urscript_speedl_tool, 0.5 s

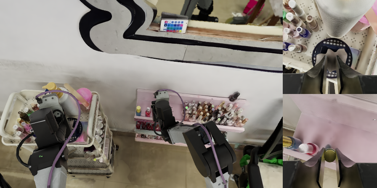R 93 918 439, -15 54 83, 98 0 18, 19. L -277 706 279, -25 60 76, 95 0 31, 16. Camera 988, 1 87 50, 100 -2 0

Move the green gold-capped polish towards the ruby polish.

speedl(in_tool([0.009, -0.003, 0.000, 0.00, 0.02, 0.00]), a=5) # right
rq_move(155) # right
speedl(in_tool([0.013, -0.001, -0.001, 0.00, 0.05, 0.00]), a=5) # left
rq_move(109) # left
